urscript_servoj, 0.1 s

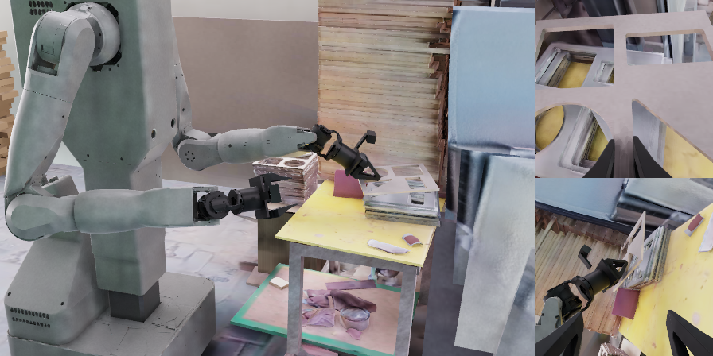R joints 11 -22 9 110 -83 -30 9, 529 -104 743, 70 71 -1, 29 -31 -91, 64. L joints 12 5 -11 -93 25 45 -38, 704 211 695, 79 26 -56, 27 -96 -6, 14. Torso joints -480. Base. Camera 902 -1496 1307, -28 90 -34, 96 30 0
servoj([0.1897, -0.3809, 0.1566, 1.9166, -1.4427, -0.5200, 0.1553]) # right
rq_move(74) # right
servoj([0.2089, 0.0868, -0.1996, -1.6309, 0.4315, 0.7837, -0.6596]) # left
rq_move(216) # left
set_torso([-0.480])
set_base([0.000, 0.000, 0.0000])

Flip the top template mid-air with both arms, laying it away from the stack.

servoj([0.2105, 0.0868, -0.1996, -1.6334, 0.4313, 0.7837, -0.6601]) # left
rq_move(255) # left
set_base([0.000, 0.000, 0.0002])
